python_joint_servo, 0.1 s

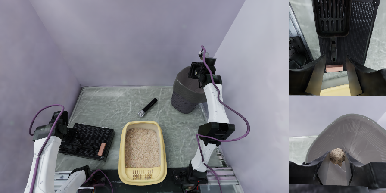R joints -6 117 132 -39 -3 0, 566 -359 353, 92 -5 -40, -6 -100 -3, 35. L joints 16 61 63 -77 -19 -64, 173 380 186, 16 38 -91, 98 -17 10, 45. Camera -50 -2 858, 63 -4 -78, -3 -100 3
right.servo_j([-0.103, 2.044, 2.311, -0.682, -0.045, 0.005])
right.gripper.move(0.035)
left.servo_j([0.272, 1.065, 1.108, -1.342, -0.331, -1.109])
left.gripper.move(0.045)

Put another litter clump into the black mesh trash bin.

right.servo_j([-0.127, 2.109, 2.342, -0.650, -0.002, -0.004])
right.gripper.move(0.000)
